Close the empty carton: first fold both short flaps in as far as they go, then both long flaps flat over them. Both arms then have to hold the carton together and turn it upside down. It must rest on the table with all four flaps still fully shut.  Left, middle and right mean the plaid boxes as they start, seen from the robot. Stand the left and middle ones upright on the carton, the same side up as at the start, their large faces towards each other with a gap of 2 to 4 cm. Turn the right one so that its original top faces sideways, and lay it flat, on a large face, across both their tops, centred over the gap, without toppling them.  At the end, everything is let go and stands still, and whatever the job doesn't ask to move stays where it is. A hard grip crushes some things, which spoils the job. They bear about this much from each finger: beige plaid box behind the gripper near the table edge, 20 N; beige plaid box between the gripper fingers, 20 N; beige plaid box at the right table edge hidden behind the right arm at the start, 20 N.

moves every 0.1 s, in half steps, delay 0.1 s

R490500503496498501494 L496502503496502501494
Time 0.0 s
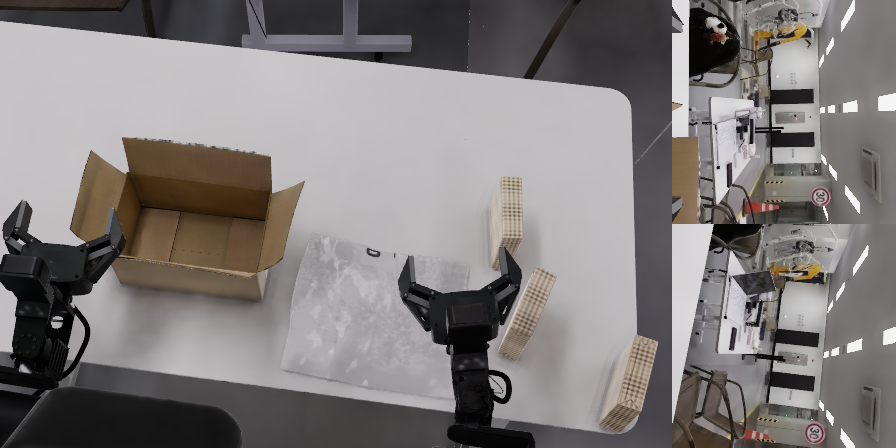C562 R539750378495500600599488505107e527752238 L417748394508494599600502492107e399753255

R483502506492496499494 L493502507492504501494
R460498516484490498477e550492511 L484500514482506504477e438496520
R443498524475486497481e568492525 L478500519474510505481e416494534
R423492530471480496463 L475496524469514508463
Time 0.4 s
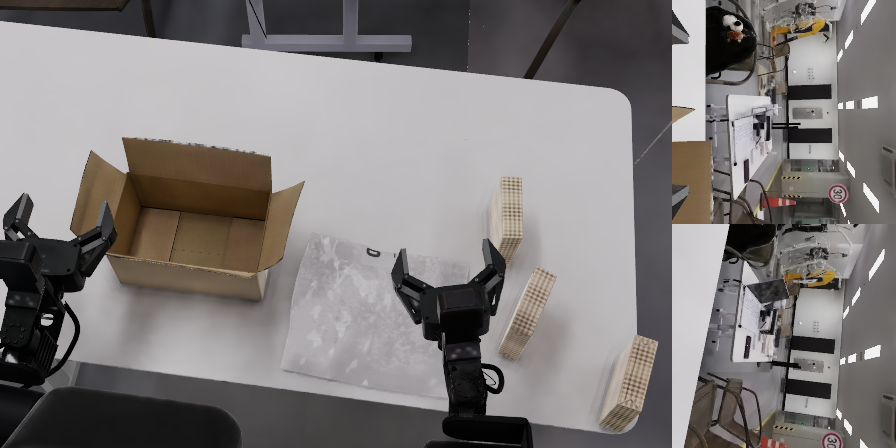C562 R532752381490514599599489512086e532751242 L414750396513507599599503487086e392753259

R414492534467478498473 L470498528463514509473
R412488536466478499460 L466492533463514509460e431490584
R412486538467478496472e530490617 L466490533465514507472e432484598
R413484540467478496460e522480630 L462492533465514509460
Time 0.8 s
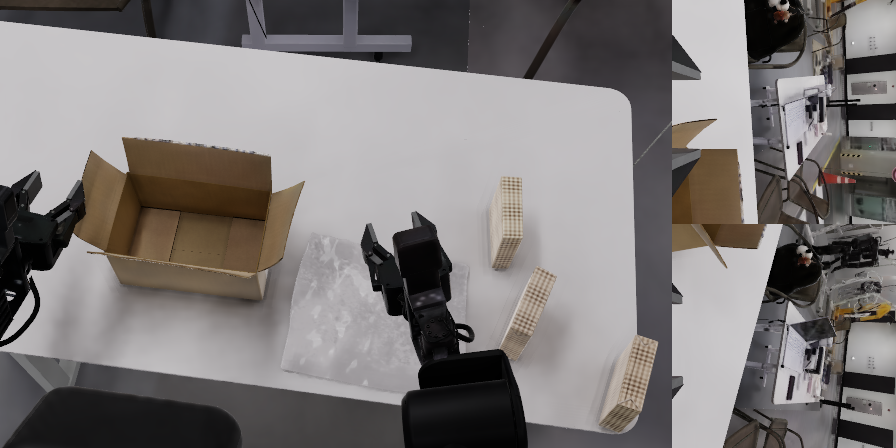C562 R514753387476539589596494529040e537750259 L409752401522537590597502475040e379751274

R417488541467478496472 L462492533465514509471
R428506536471484496471 L474510530469510508471
R441526528473488496484 L487530524471506508484
R462548515477494495494 L506554511474504505495
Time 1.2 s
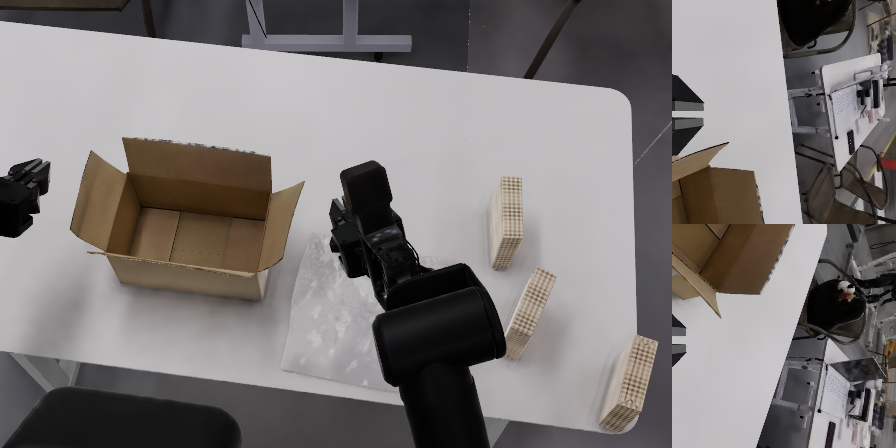C562 R500756393468560574591500540000e538746279 L403756406526559576595501468000e372747291

R475554509483498494500 L511556507482502504500
R486546504489500493500e508490515 L512546500488502504500
R490530503494500497500e516490512 L508528501494500503500
R504512503 L502512502
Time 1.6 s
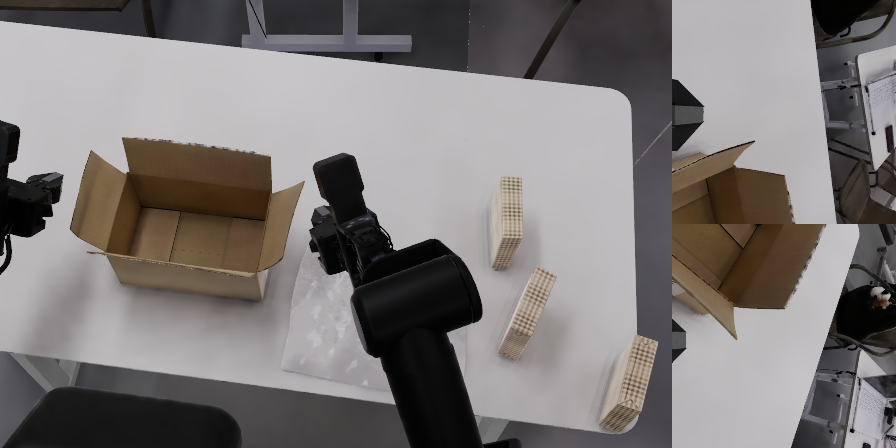C562 R496765394469566568591500541000e537744285 L405765406525566570594500467000e372745296

R502504502 L502504500e492496503
Le492494503
hold
hold
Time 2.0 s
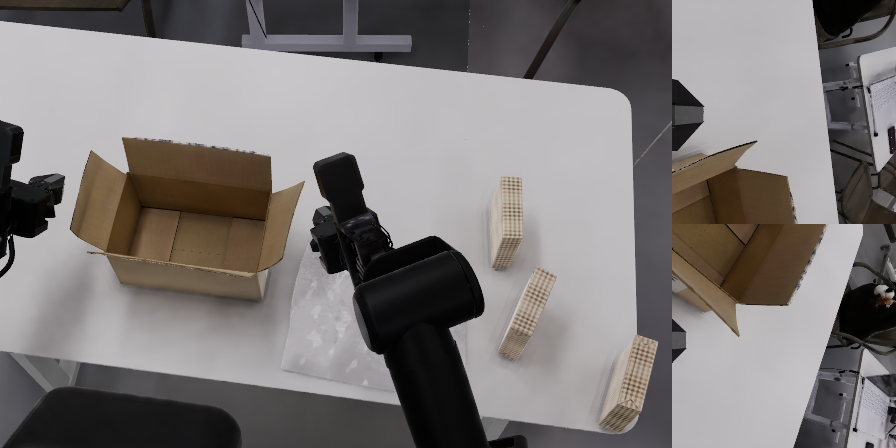C562 R497765394469567568591500541000e538744286 L405765406525566571594500467000e372745296

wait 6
R491502495 L506502501498502500500
R483504492500502500500 L512504500498504500500
R455500496498502500500 L536498497
R436494503498502498500 L554490495498502500500
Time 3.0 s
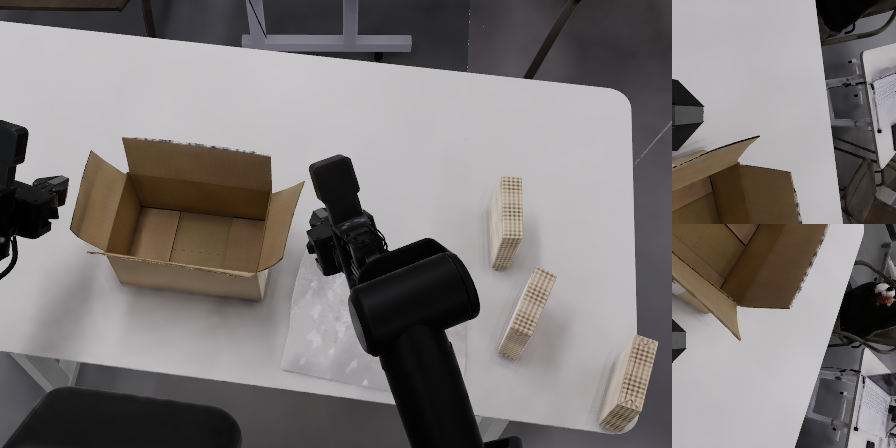C562 R494766393471568568592500540000e535744287 L408766406525568569594500466000e374745297

R424488508496500499500e460492536 L568484493496502501500
R425486510e465486541 L568482495
R429492514496498499500 L572488492496502501500e542506529
R425500512494498499500 L571498490494502503500e544504528
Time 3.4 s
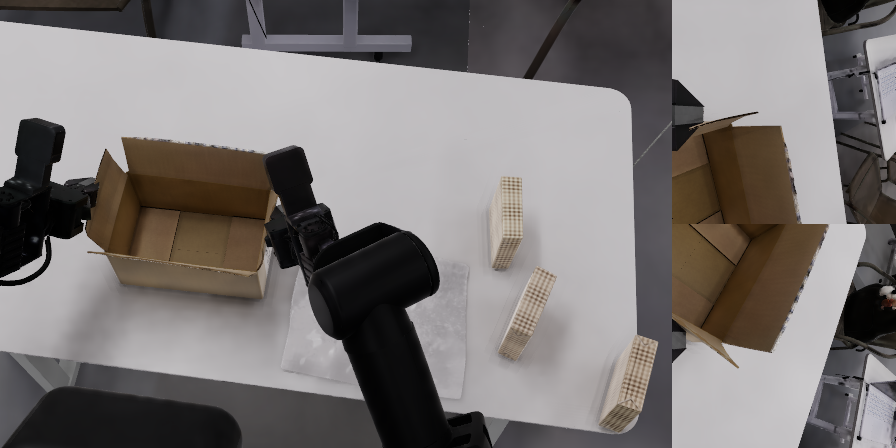C562 R479764395472570566592500539000e527743293 L421765404525570567594500465000e382748301

R431512511494500497500 L566508495494502503500
R439516508494500497500 L564516493494502501500
R464514505 L538510495
R480518505 L522514497496500501500
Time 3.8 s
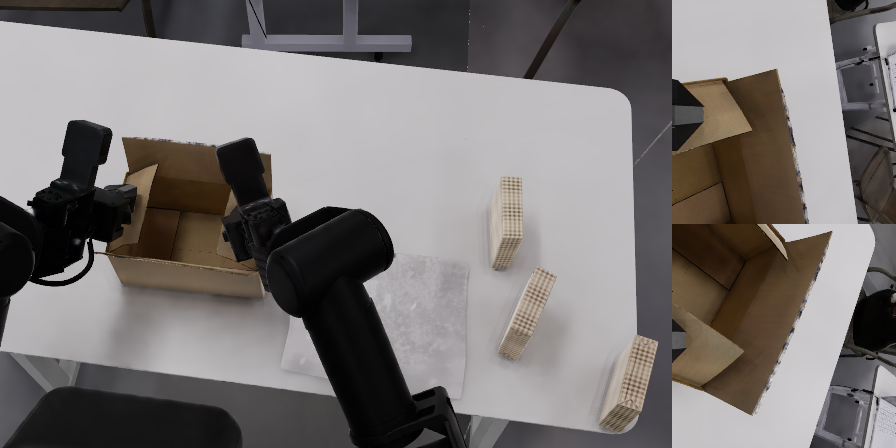C562 R468767397473573563592500539000e521740298 L432767402524573564593500464000e389748304

R484528502498500500500e513492508 L514522500e484494504
R484532500e517490510 L516524498e476492503
R498526502 L502524500
R496520501498498498500 L504522497
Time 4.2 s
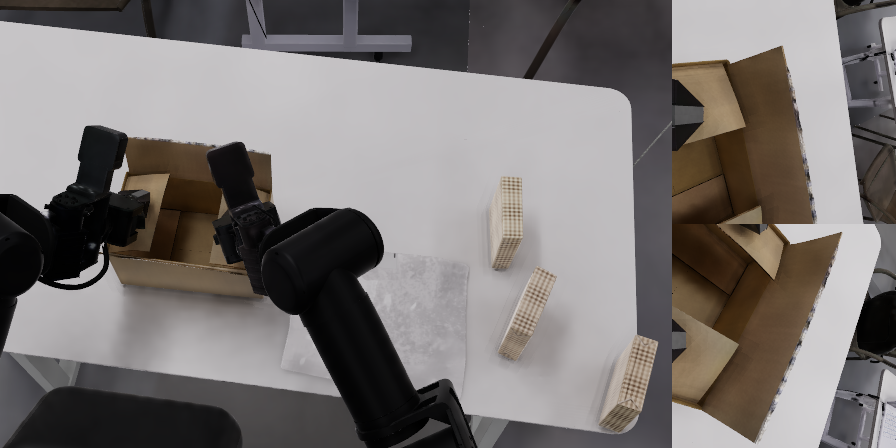C562 R466772397473573562592500539000e523739299 L435771403524574563594500465000e387748305

R498520500 L502518498
R498514500e521490509 L502514500e480492505
R500514500e525488509 L500514500e474490505
R506516501 L496516501
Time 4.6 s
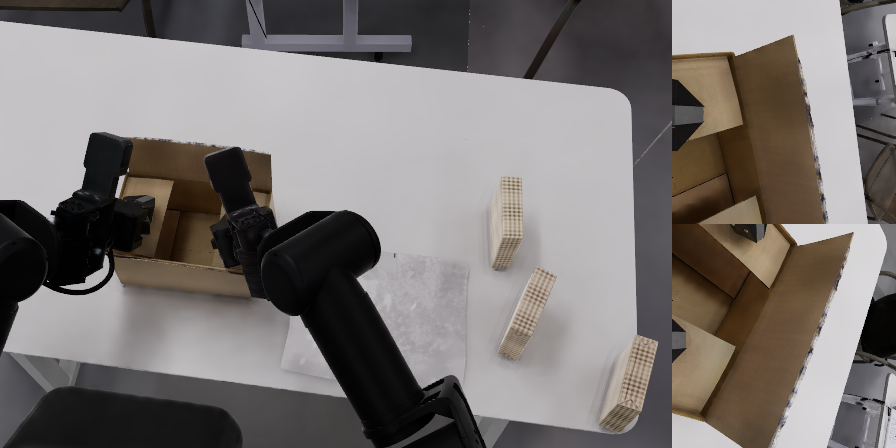C562 R465775397473574561592501540000e525738300 L435774402524574563594500465000e385748304

R502518500 L500516500
R502514498 L500512498
R503512496e515492506 L499510496
R505512495e515492506 L497510494e491494505
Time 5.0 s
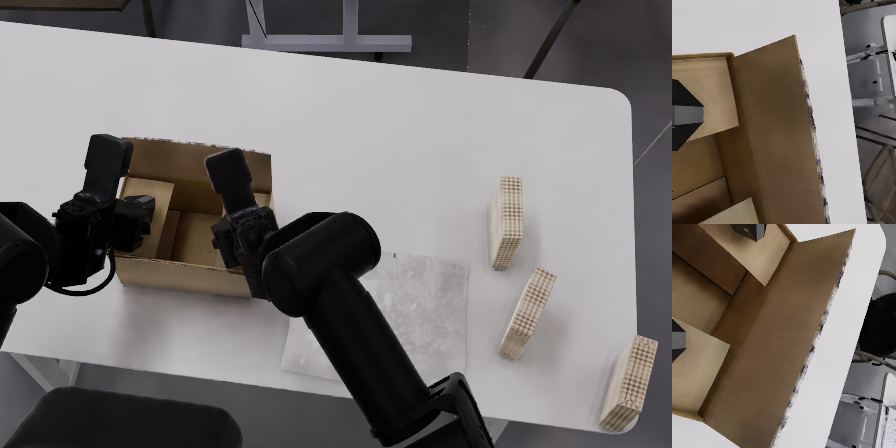C562 R465776398472573562592501540000e527737301 L435775403524573564594500465000e383747304

R505512495 L497510494e491494505
R505512495 L497510494
R505512495 L499510496
R506512497 L499510496
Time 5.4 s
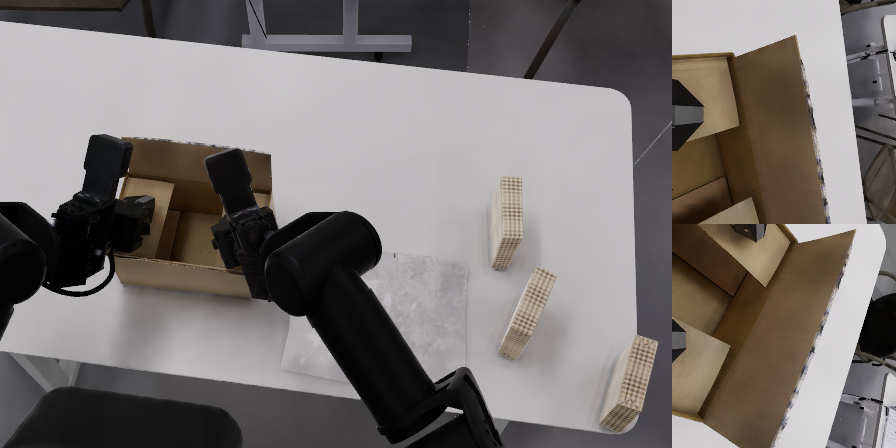C562 R465776398472573562592501540000e528736302 L435775403524573564594500465000e382746305

R506512497 L499510496
R505512495 L497510496
R505492493500498498500 L502492498496504503500
R503472492500496500500 L504472499496506503500
R497428490504490503500 L509430509498512500500
R493392491509486505500e535470522 L512394517502516498500e499462567
R489390481513484506500e543470518 L516388532504516497500e490448578
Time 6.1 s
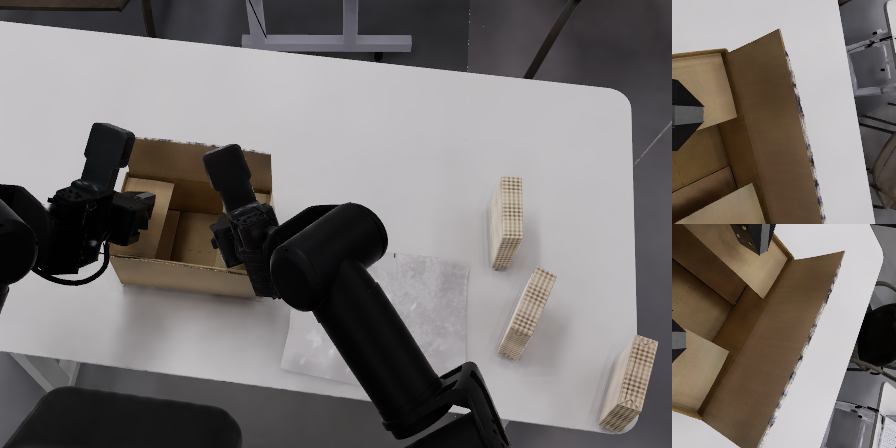C562 R464764395467572561589502546000e531735302 L438764403529575559590499457000e382742312

R490406471513484504500 L516408542504518501500
R477444451511484505500 L523440551502518502500
R470468443511486505500 L528466557502518502500
R472490441507488505500e534502481 L523482551500514502500e472432550
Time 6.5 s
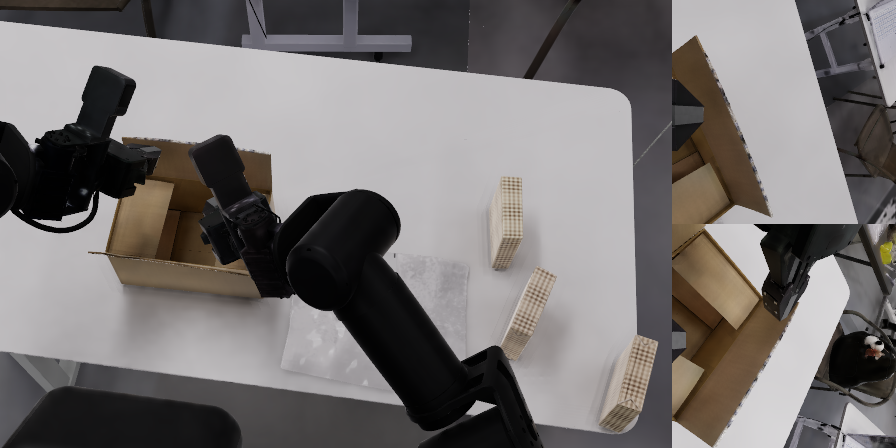C562 R460751387458566562583500556000e538732302 L442751412537574556584499445000e380731326

R470496440505488505500e536500481 L523490551500512502500e478434545
R474504439506488501500 L522496558500514502500
R464506430506486503500 L526498559502516502500
R477506451504492503500 L516496540502508502500
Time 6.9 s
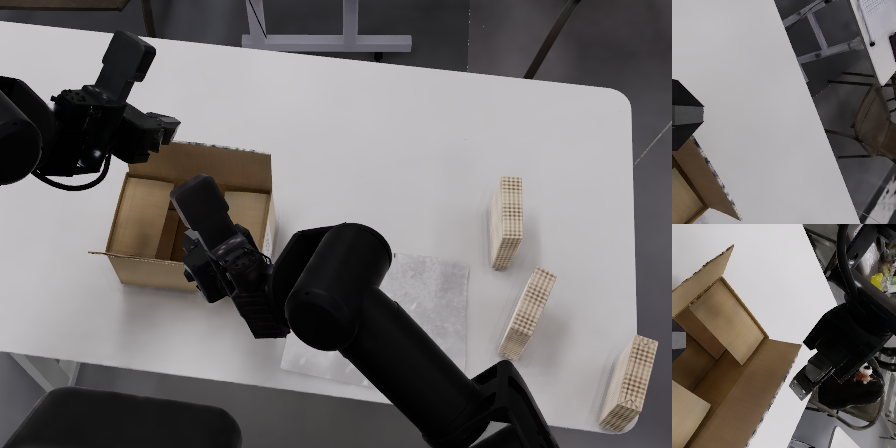C562 R454751374451562561578500562000e543734298 L448750423543574552578499437000e378720334

R480516454504492503500 L515510538500508502500
R475528449504490503500 L527522549500512500500
R478528455502492502500 L517518538500508502500
R489542477 L509536519
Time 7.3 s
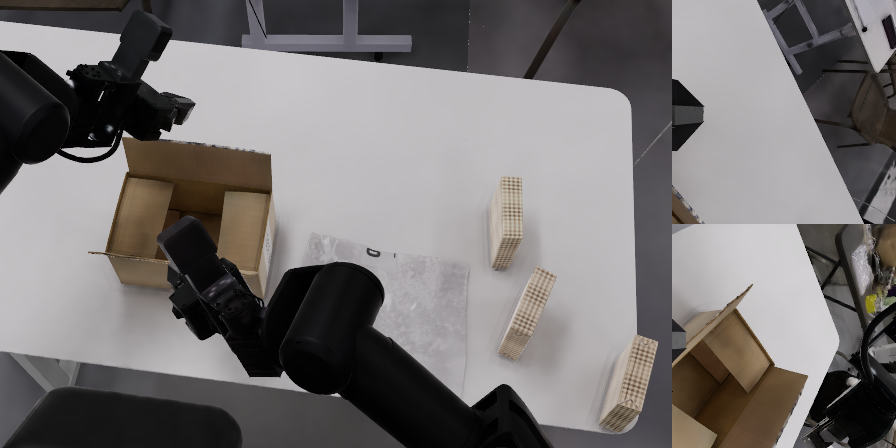C562 R450755366447559560575500566000e545737292 L451754430545575549574500432000e382715338

R495560495 L506556515
R499554494 L504550503
R502528514 L500524482
R505510538 L498506470
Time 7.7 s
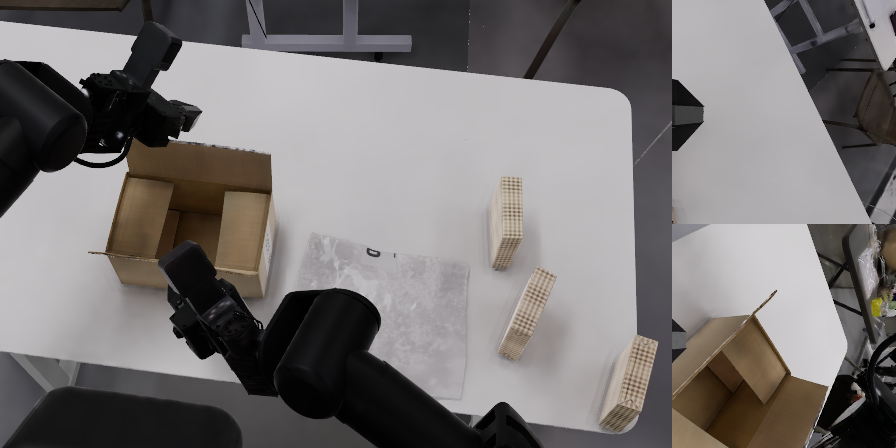C562 R450763366447559560575500567000e546738290 L451762431545575549574500432000e382717338

R507498554 L494502454
R506490560 L493494446
R507490564 L494492440
R509496563 L493498436
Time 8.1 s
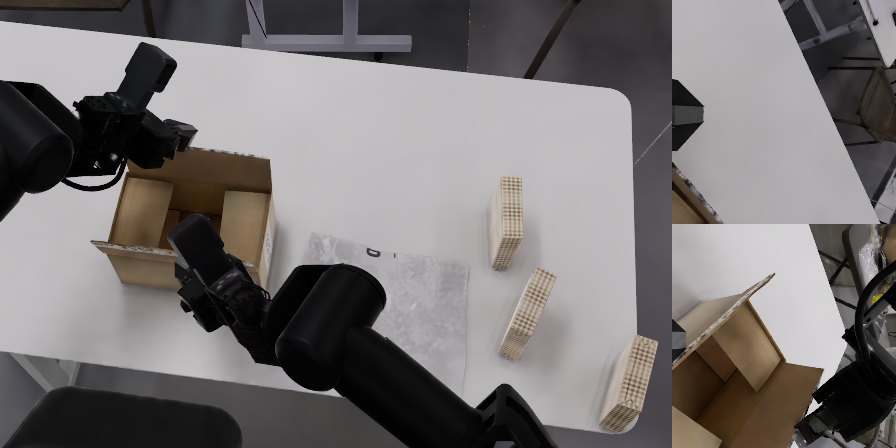C562 R451763377446559560575500567000e545735295 L450761421545575549574500433000e377721333

R508508557 L491508433
R505516552 L491514437
R502512530 L495512460
R500516518 L499522476
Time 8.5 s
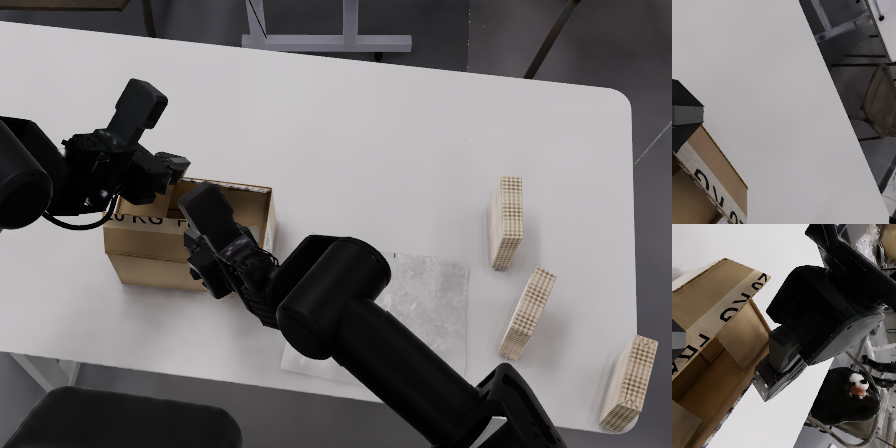C562 R453765387447559560575500566000e543733299 L448764410545575549574500432000e371725326

R500524514 L498530482
R500528512 L495536480
R499524506 L498530488
R498520500 L499524494
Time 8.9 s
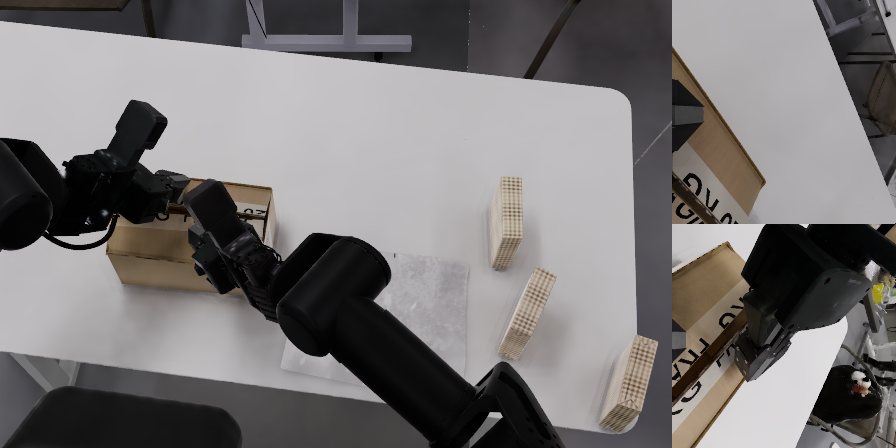C562 R453770389447559561575499566000e543733299 L448769407545574549574500432000e369727323

R498518498 L500520498
R497518496 L500518498
R497512496 L500512498
R497512496 L500512498
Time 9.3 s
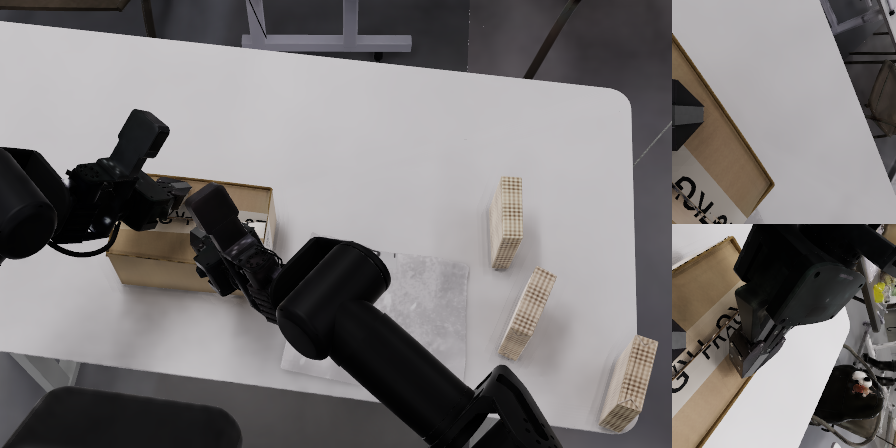C562 R453772390447559561575499566000e542733299 L448772407545574549574500432000e369728322

R497516496 L500514500
R497520496 L500516500
R497518494 L500514498
R499518492 L499514496
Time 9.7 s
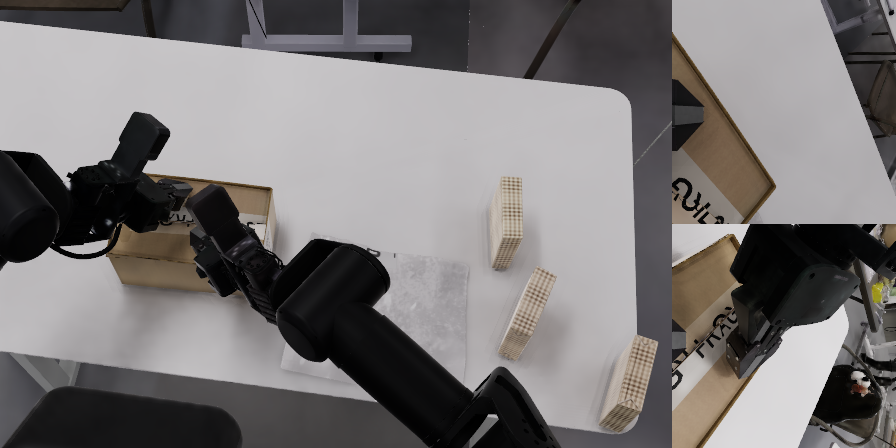C562 R453773390446558562575499566000e542734299 L448773407546574550574500432000e369728322

R499518492 L499512494
R499518492 L497512494
R501518492 L497512494
R501518490 L497512494
R501518490 L497512494
R501518490 L497512494
R501518490 L497512494
R505512491494500503500 L495508495496500499500
R509508491491502505500 L491502493494498497500
R521490491484510514514 L477486493484490488514
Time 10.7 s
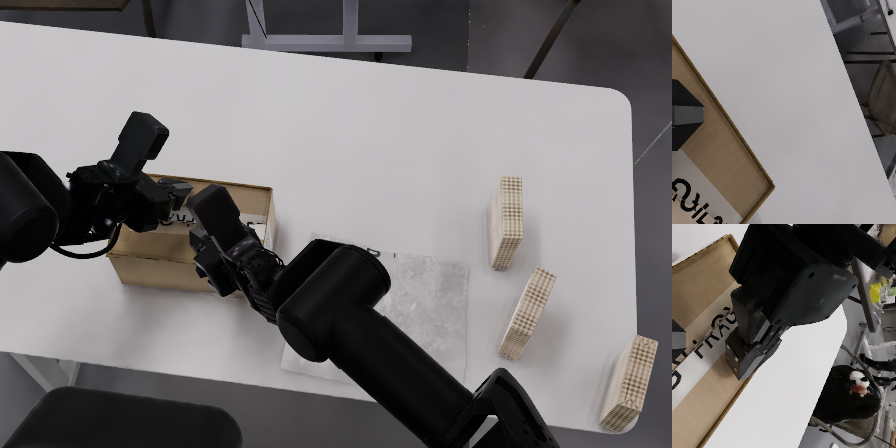C562 R453773390445558560575503566000e543734298 L448773407547574549574498433000e369728321

R533472493479518521506 L465470497479482483506
R540460501477522527506 L456458504479476477505
R539458505476524531500 L458460502476474473500
R541474505474526534500 L458474502474474471500
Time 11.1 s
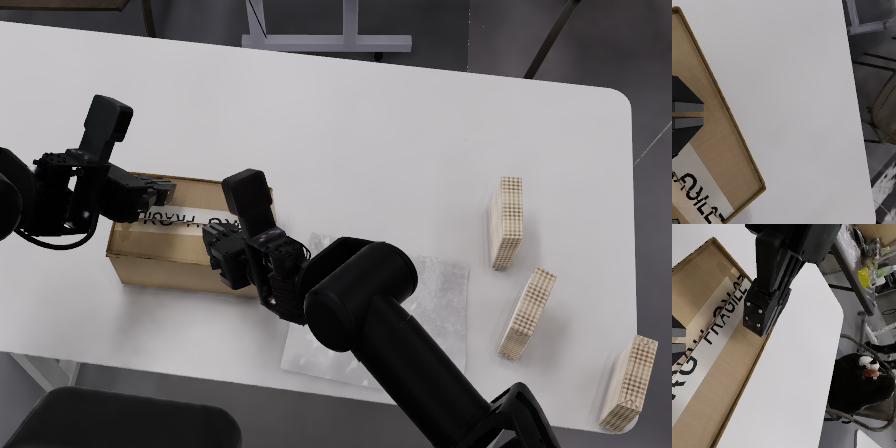C562 R460767389443558558581527552006e544736294 L441767405552574543581475446004e367729319

R539484503474526534500 L462486501474474471500
R534496501472526532505 L462496499474474471506
R534498501472526532505 L463498497474474471506
R534500501474526534506 L463500497474474471507
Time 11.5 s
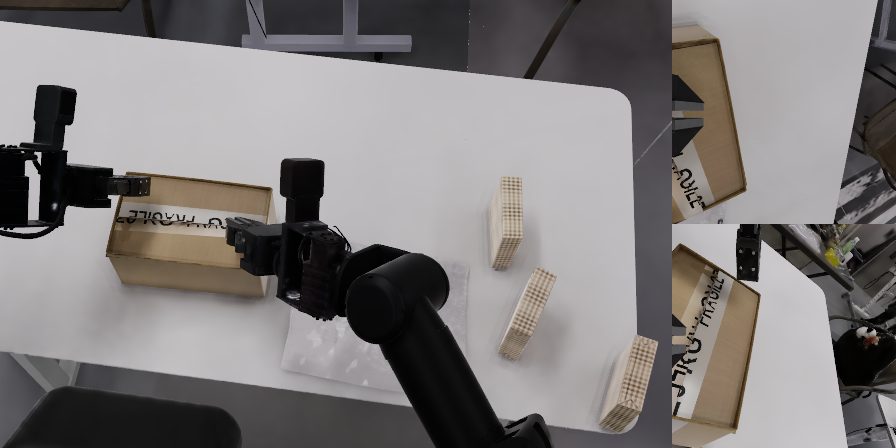C562 R467764389440556558579554529010e543740289 L433765405559570540580450469009e366731315

R535502503474526534500 L465498497474476471500
R534502501472526534505e501512476 L466498499472474471505
R534500501472526534500e503510477 L464498499472474473500
R539504503472526530505 L466500499474474471505
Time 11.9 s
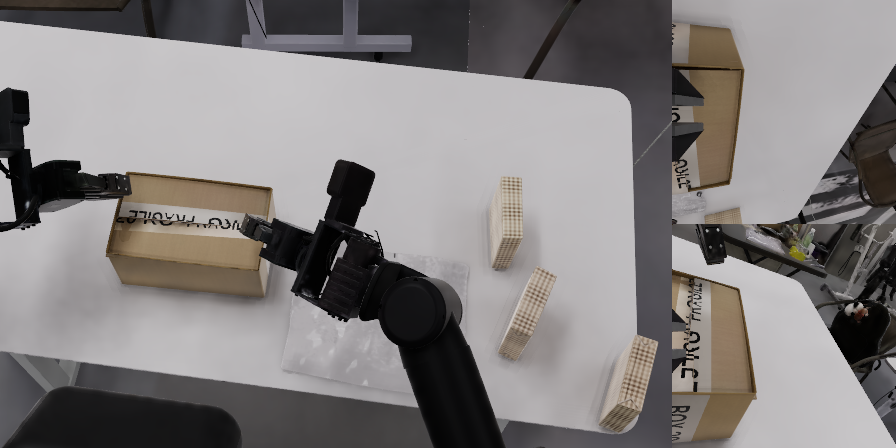C562 R474763390438552559566575503015e542743284 L427764404566565538571430494015e366734312

R538502501472526532500 L464500499474474471500
R534500501474526534505 L465504497474474471505
R533506502474526534500 L467504496474476473500
R529512502472524532505e497510478 L471512494472476471505
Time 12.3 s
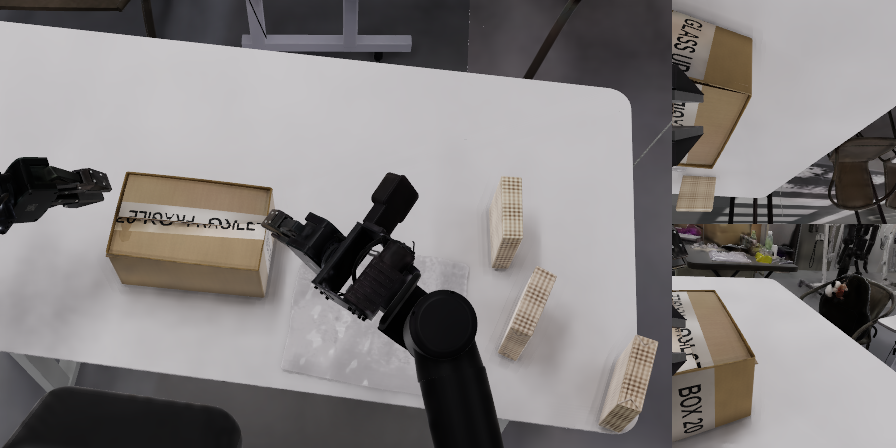C562 R481763390437549560545586477021e540746279 L420764404572558539554418520020e365736307

R527516502472526532500e499508478 L473514496472474471500
R524526501474526532505 L477524495472474471505
R518532500474524532500 L481528494474476471500
R514532500474522530500 L483532492476478475500
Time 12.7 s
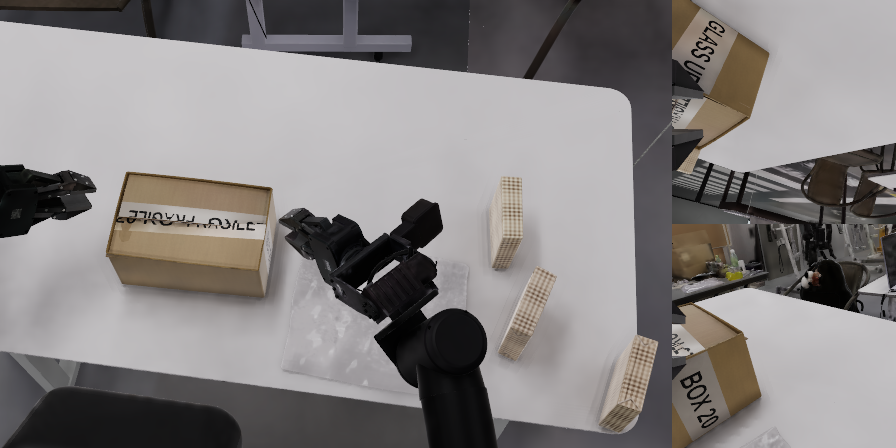C562 R486768391437546562518587454026e539748275 L415767403576550542530416545026e366739302

R512530502476522529500e496506484 L487532492477478477500
R510526503481518525500e507502489 L491526495481482480500
R508526499484514516500 L493520495486486484500
R504516499489508512500 L494512499490490489500
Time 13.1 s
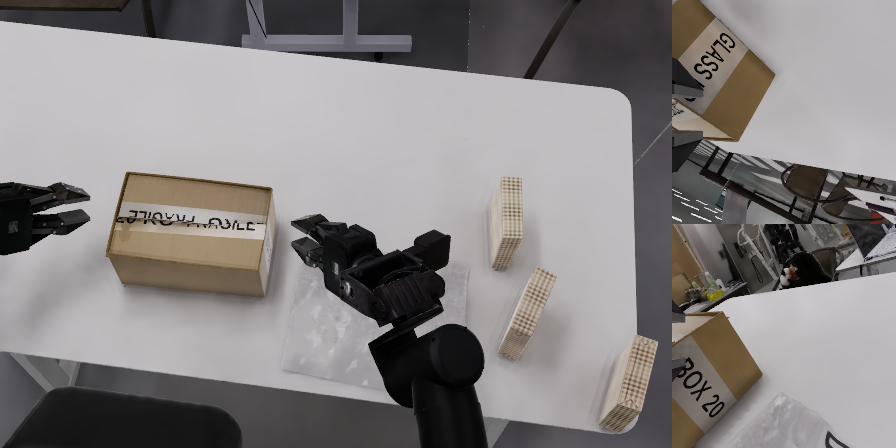C562 R489772392437544564496581441026e537749273 L413773402577545545512420559026e368742298

R500510498493506507500e512498496 L498508498493494493500
R502504500e516496498
hold
R498496500
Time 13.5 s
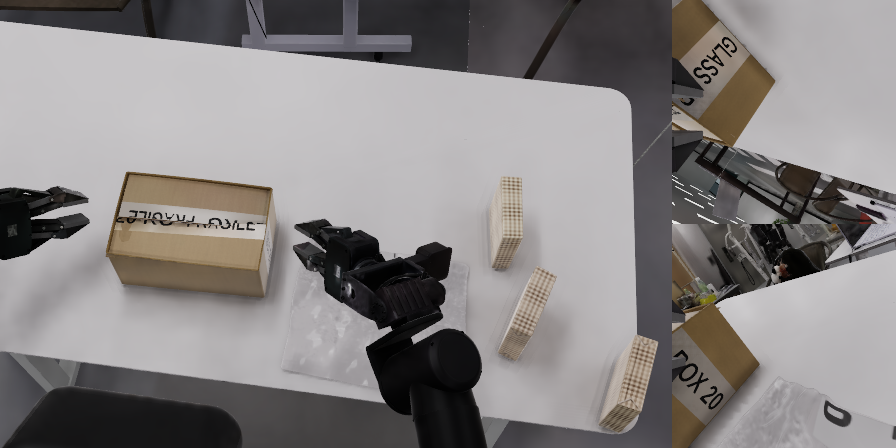C562 R489774391438545564492578438026e538749272 L412774402577544546508421561026e369743297

hold
hold
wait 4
R496514503500498500500 L502514498
R492526503 L504526497
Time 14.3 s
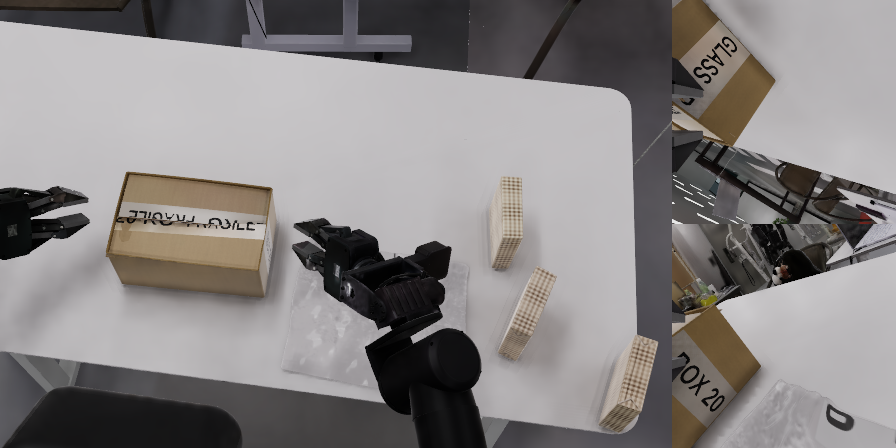C562 R488774391437544564492579439026e538748273 L412774402577544546508421561026e369743297

R487550506500498500500 L510548497500498500500
R479564507e505492522 L516562496
R484550502e511490519 L513546494
R480532503498496498500 L518526498
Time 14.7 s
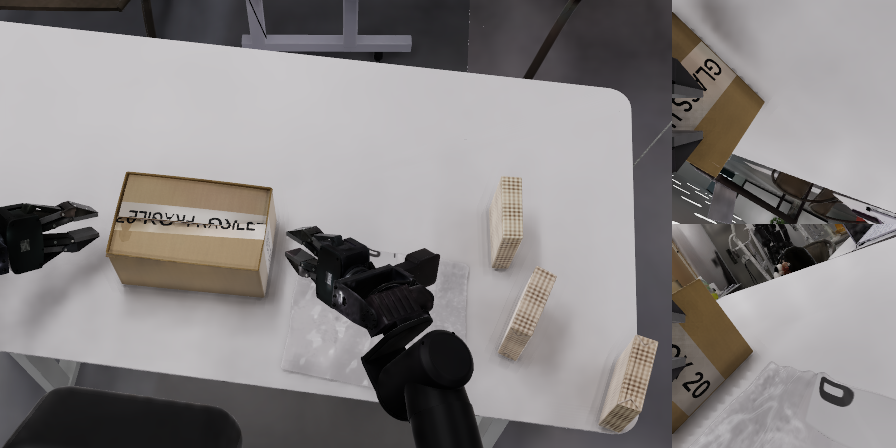C562 R485784392437543564492579439026e538748275 L414785400577544547507422562026e372745297

R471524506 L528518498
R464516505 L536514495
R468508502 L534504495
R472500504 L528500496
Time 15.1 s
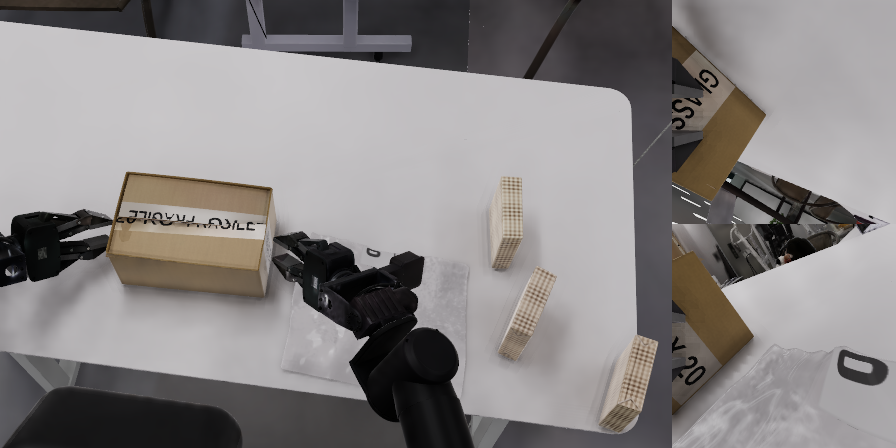C562 R479787393436544563493579439026e537747278 L420787400577544547507421561026e374746296

R474500503e505494509 L528500496
R476488501504498501500e513492508 L524490495504502499500
R471476496506494501500 L529480490506504497500
R471458494511490505500 L525464491509506495500
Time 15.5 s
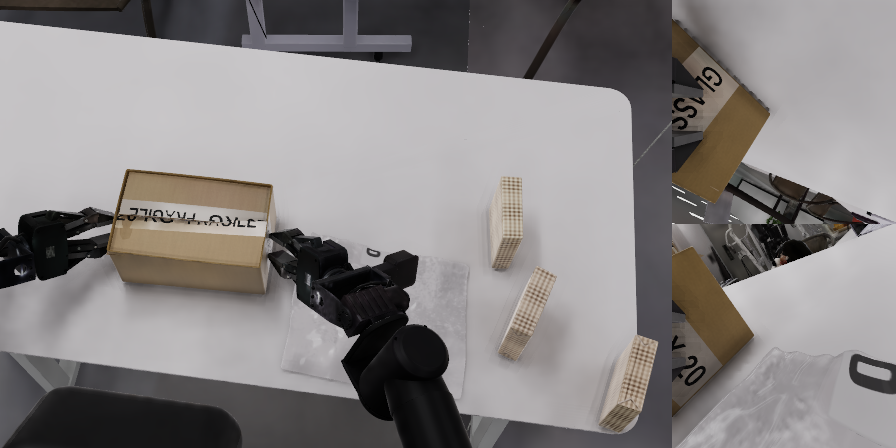C562 R479787395438544565493580440027e538747279 L421786401575543549506421561026e375747295

R471446492515488506500 L525452493513510494500
R471458492511490505500 L525464491509510495500
R468476490504492503500 L523484491506508497500
R470488488503494504500 L523494491504506497500
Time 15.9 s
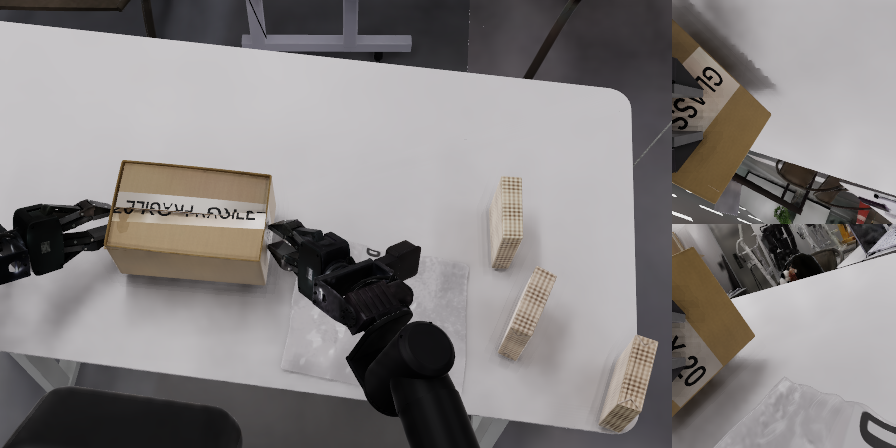C562 R479781395436540566494583444027e539746278 L421781401577540550506418557026e374747294

R470488488501494504500 L523494491502506498500
R470490490501492504500e503498504 L523494489502506498500
R470488490503492504500e503498506 L523494491502506498500
R470490490503494504500 L523496491502506498500
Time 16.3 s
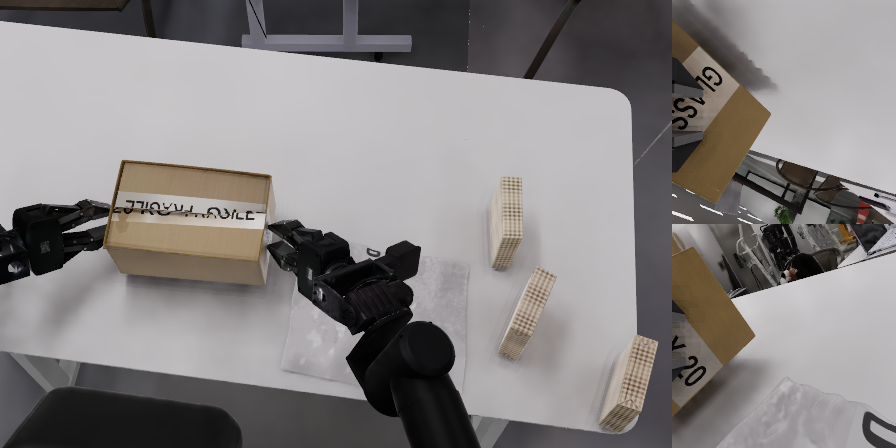C562 R479781395436540566494583444027e540746278 L421780401577540550506418556027e374747294

R470490490501494504500 L523496491502506498500
R470490490501494504500 L523496491502506498500
R472486486507490505500 L524492487507508495500
R471482482513488504500 L524488481513512494500
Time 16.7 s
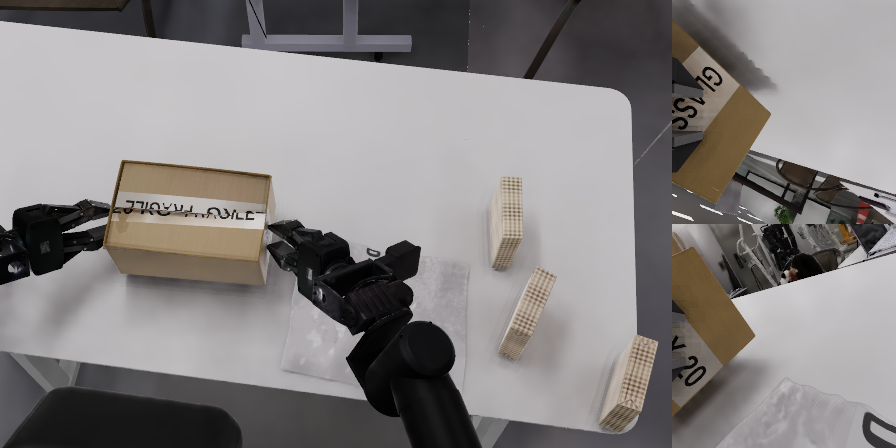C562 R479781395436538566493583445027e541746278 L421780401577538550505417555027e374747294

R472476471525482505500 L524482471523516491500
R471472464533478508500 L522478465531518490500
R472476457533476506500 L523480459533520490500
R472476457533476504500 L521480459531522490500
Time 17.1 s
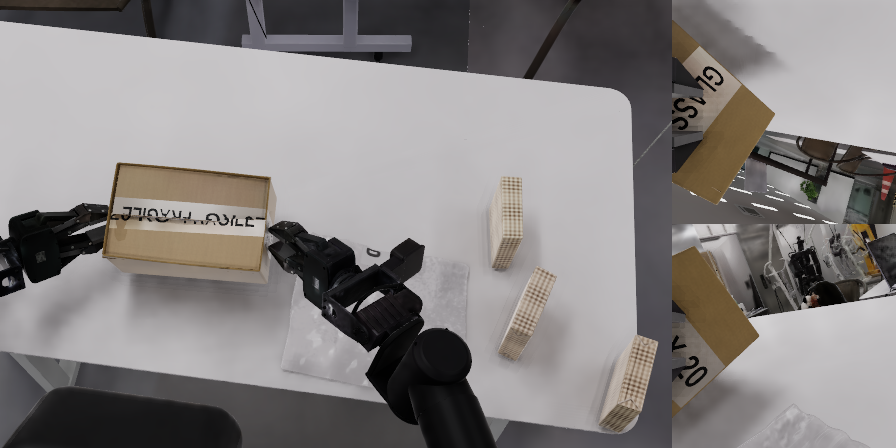C562 R480776391429523567496593463027e545744278 L422776396583523550503407537027e372746295

R472474459535474503500 L521478459531524492500
R475476461533474504500 L519478463533522493500
R475476461532474500500 L519478463533522493500
R475476463534474499500 L519478463533524493500
